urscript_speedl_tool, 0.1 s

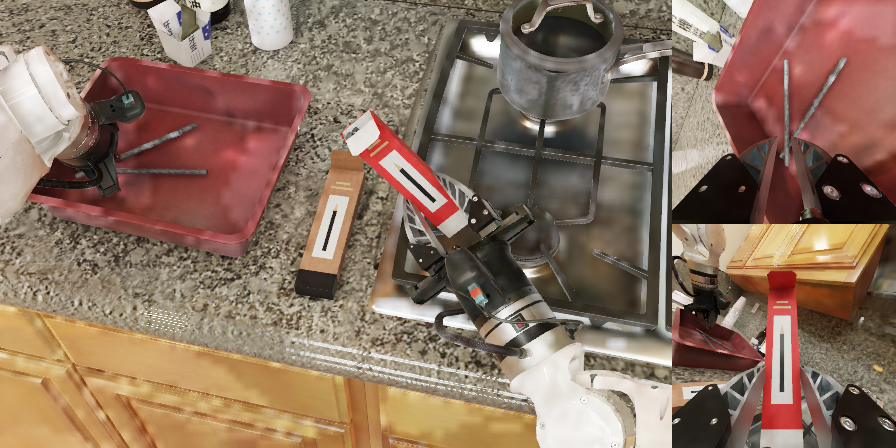R 47 697 567, -48 -20 85, 79 -53 31, 38. L -351 777 727, -5 84 54, 42 51 -75, 16. Camera 839, -6 79 60, 100 7 0

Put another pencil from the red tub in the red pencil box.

speedl(in_tool([0.000, 0.000, 0.000, 0.00, 0.00, 0.00]), a=5) # right
rq_move(185) # right
speedl(in_tool([-0.002, -0.001, 0.020, -0.02, 0.04, -0.06]), a=5) # left
rq_move(205) # left
